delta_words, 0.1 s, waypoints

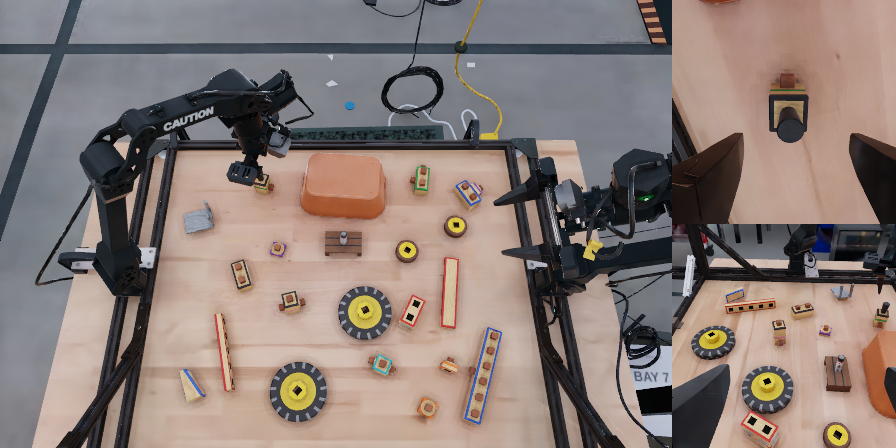R 257 672 293, -91 43 -1, -1 0 100, 80. L -184 898 547, 0 100 0, -26 0 -97, 54. Camera 1021, -1 91 41, 100 1 0

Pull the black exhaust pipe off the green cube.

R right 0 tipaway 0 L right 1 down 14 away 1 tipaway 0 close 1
